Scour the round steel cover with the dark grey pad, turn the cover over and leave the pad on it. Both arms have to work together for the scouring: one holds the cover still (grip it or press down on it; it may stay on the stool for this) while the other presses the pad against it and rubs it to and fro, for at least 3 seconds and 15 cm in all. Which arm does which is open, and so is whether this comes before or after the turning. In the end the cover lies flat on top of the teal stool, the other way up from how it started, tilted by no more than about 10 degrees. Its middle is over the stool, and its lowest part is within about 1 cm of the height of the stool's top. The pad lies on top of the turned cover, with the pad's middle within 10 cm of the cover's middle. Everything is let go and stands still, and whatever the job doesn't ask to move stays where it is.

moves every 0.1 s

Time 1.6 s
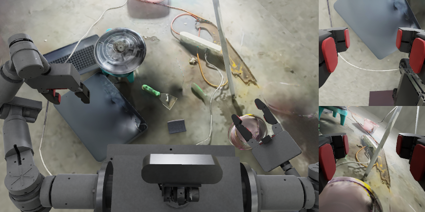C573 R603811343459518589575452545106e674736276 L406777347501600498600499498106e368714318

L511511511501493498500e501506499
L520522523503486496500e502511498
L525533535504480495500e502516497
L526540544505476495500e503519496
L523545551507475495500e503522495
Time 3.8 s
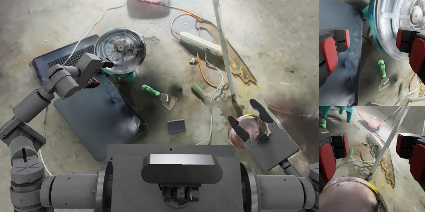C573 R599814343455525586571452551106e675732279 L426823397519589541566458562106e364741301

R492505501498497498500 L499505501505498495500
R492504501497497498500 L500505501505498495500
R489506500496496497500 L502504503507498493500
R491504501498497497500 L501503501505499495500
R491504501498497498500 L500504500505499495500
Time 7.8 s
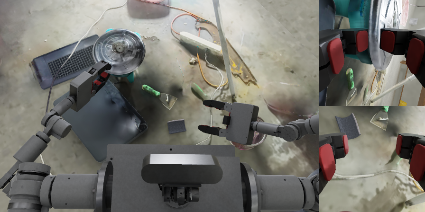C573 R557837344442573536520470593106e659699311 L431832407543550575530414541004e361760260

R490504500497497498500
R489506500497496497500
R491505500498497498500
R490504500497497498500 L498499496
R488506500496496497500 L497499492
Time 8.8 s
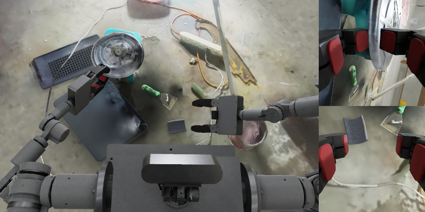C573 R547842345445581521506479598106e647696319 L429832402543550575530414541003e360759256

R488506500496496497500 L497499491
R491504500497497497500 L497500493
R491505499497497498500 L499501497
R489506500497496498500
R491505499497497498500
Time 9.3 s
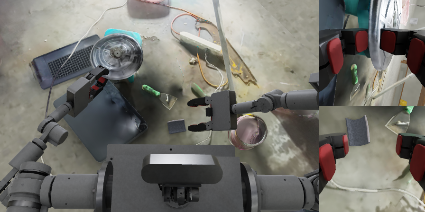C573 R542845345448584513500485599106e642698321 L428832400543550575530414541003e359758254

R491505500497497497500 L500499500500500500540
R490506500497497497500 L500499500500500500540
R490504500497497498500 L500500500500500500540
R491504499497497498500 L500500500500500500540
R492505499498497498500 L500499500500500500540
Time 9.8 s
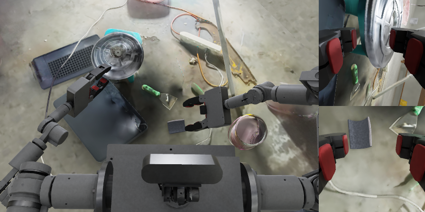C573 R537847346451587506494490599106e635700323 L429832400543550575530414541092e359758253

R492504499498497498500 L500500500500500500525
R493503499498498499500 L500500500500500500506
R494503499498498499500
R495503500498498498500
R494503500498498499500
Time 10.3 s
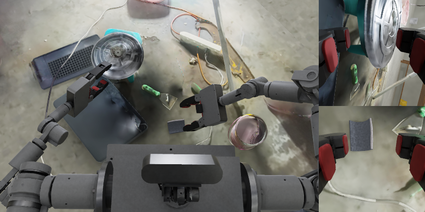C573 R534849346454589501490493599106e630703325 L429831400543550575530414541106e359758253

R494502500
R496502499499499499500
R496502499499498498500
R497502499
R497501500499499500500
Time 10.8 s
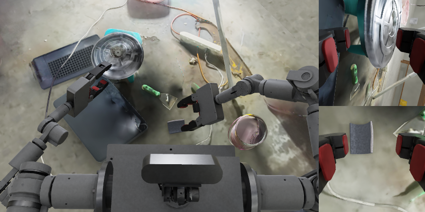C573 R531850346455589498487496599106e626704325 L429831400543550575530414541106e359758253

R497501500
R498502499499499499500
R497501500
R497501500
R498501500499499499500
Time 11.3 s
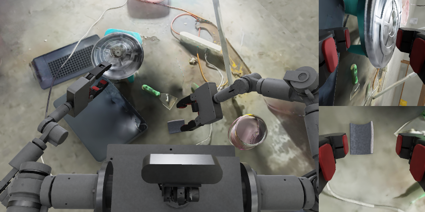C573 R530851346456590496486497599106e624706326 L429831400543550575530414541106e359758253

R498501499 Le496497502
R498501499 Le496497502
R498501500499499500500
R498501500
R497501499
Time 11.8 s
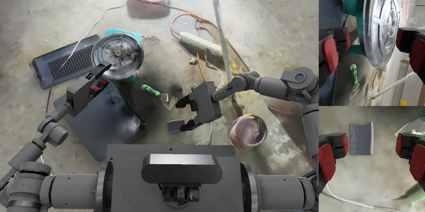C573 R529851346457590495485498599106e622707326 L429831400543550575530413540106e358757254

R498501500499499499500
R498501500
R498501500
hold
hold
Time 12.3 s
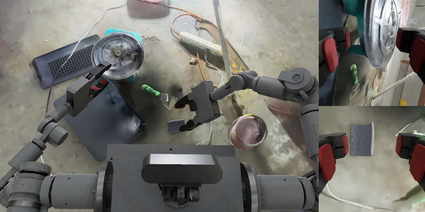C573 R529852346458590493484500599106e620708326 L428831400543550575530414541106e358757254

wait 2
R498504499 L501500500500501500500
R497509498 L503501500500502500500
R497511498 L504501500500502500500
R498511499499499500500 L505501500500502500500
R498512499 L505501500500503500500
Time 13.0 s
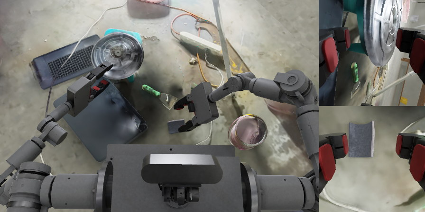C573 R527856346458590493483500599106e618712325 L430832400545550574531414540106e356755257

R498512499 L505500500
R499512499 L504500500500502500500
R499511499 L504501500
R499511499 L503500500500504500500
R500512499 L502500500500506500500e479474525
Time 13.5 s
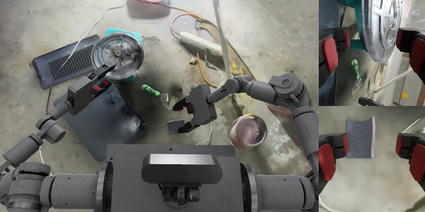C573 R527862345457590492483500599106e616718324 L433832400549550571532414539106e352752261

R500510499 L502500501500504500500
R500508499 L505500500
R500505500 L506500500
R500504500 L504501500
R500502500500500500460 L502501500500500500460
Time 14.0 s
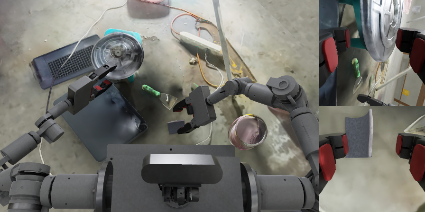C573 R527866345458590492483501599083e615721323 L434833400551550570534414537086e350749265

R500501500500500500460 L500500500500500500460
R500502500500500500460 L500501499500500500460
R500503500500500500460 L500502499500500500460
R501504500500500500493 L500502500500500500484
R500503500500500500490 L500502500500500500495
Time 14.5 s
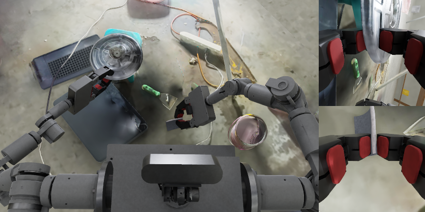C573 R526867345457590492483500599003e615722323 L435832400551550570534413537006e351749265

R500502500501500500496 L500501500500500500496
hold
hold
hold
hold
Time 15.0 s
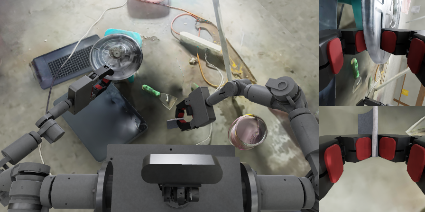C573 R526867344457590492483500598002e616721323 L435832400551550570533413537003e351749264

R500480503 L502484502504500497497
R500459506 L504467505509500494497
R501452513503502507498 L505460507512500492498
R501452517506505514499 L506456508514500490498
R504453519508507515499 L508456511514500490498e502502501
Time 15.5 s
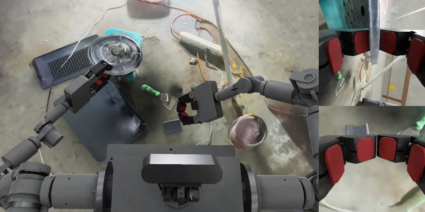C573 R526847349446584499487493599001e632711322 L437815403556529577522404520002e352752260

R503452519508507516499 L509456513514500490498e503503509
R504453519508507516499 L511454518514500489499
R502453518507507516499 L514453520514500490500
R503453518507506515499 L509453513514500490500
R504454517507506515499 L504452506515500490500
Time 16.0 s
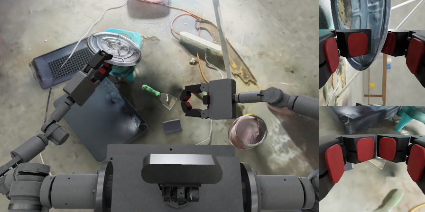C573 R526820358424563517503477597001e659715308 L442793410559498581503400496001e357756266

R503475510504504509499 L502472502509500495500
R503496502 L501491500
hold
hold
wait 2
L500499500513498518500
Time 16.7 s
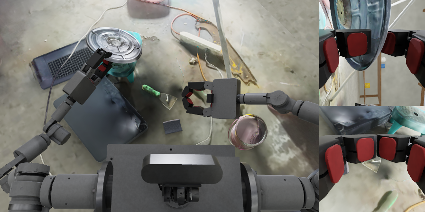C573 R528817359422559521506475597001e664719302 L442788411559492581506401487001e360758266

L500499500526496536500
L501500500529496541500
L501501500529496542500
L501500500529496542500
L501500499529496542500
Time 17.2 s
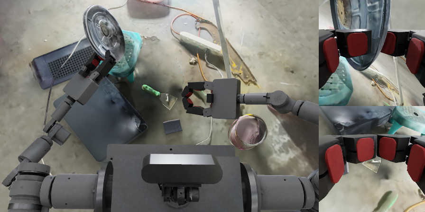C573 R528817359422559521506475597001e664719302 L442788411559493580569452445001e366763262

L501500499530496542500
L500501500530496541500
L501500500529496541500
L501500500529495542500
L501500499530495542500
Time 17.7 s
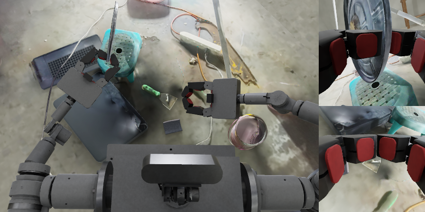C573 R528817359422559521506475597001e664719302 L442788411559493581576538448000e373768258

L501500499529496541500
L501500500529496541500
L501500500530496542500
L501500500529496542500
L501499500529496541500
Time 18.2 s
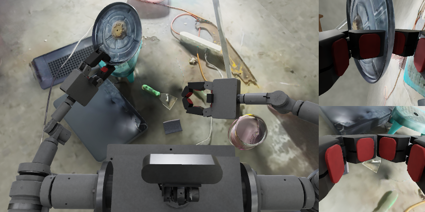C573 R528817359422559521506475597001e664719302 L442788411559493581512599500000e382771257

L501499500516498523500
L501500500503500504500
hold
hold
hold
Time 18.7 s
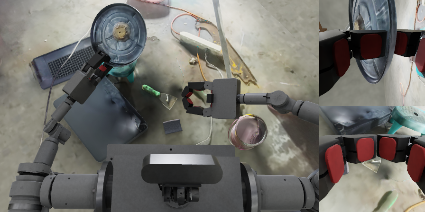C573 R528817359422559521506475597001e664719302 L442788411559492580500600509000e383771258

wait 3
L502503500499500501500e498499500
L507513501496502503500e492497500
L511528500491503506500e483494503
L513540498487503508500e475490502
L511549495485503510500e470487504
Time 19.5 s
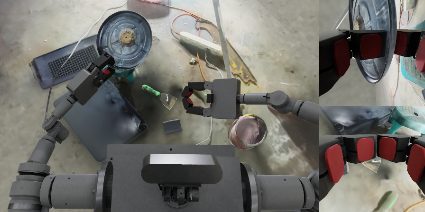C573 R528817359422559521506475597001e664719302 L447801410562510578491599494000e376768259

L507556490484502512500e468484506
L500557486484501512500e467481506
L493554483485499512500e468479507
L487548482487497512500e471479505
L484540481490496511500e475480505
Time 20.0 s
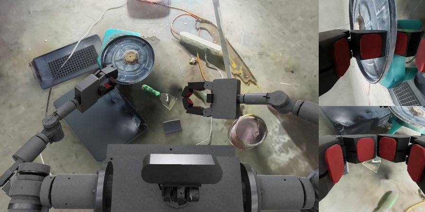C573 R528817359422559521506475597001e664719302 L446826403557541572473591469000e361759262

L483531483492496509500e479482504
L484523487494497506500e485486504
L489513492497498503500e493493501
L495505497e498498500
L499502499
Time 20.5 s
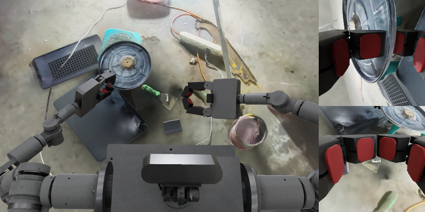C573 R528817359422559521506475597001e663719303 L442835398550551570466586462000e354754263

hold
hold
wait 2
R498506498498498498540
R497511496496497496540
R496511495495496496540
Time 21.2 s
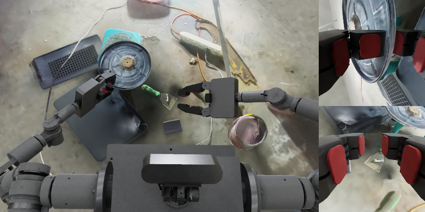C573 R526819358423562516503479598043e660717306 L442835398550551570466586462000e354754263

R496511494496496496540
R496511494496496496540
R496512494496496495530
R495511494496497495527
R496511495497497496506
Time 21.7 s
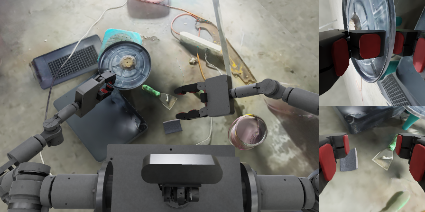C573 R524826355428569506495486599106e651714313 L442835397550551570466586462000e354754263

R496512494497497496500
R496512494497498495500
R496512494498498495500
R496511494498497495500
R496512494498497495500
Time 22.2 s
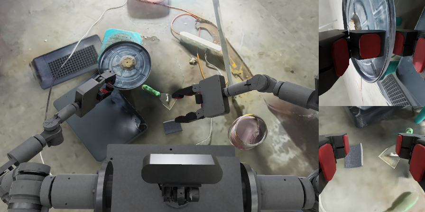C573 R522832352434575500490492599106e642712319 L442835397550551570466586462000e354754263

R496512495499498495500
R496512494499498495500
R496512494499498496500
R496511495499498496500
R497512494499498495500
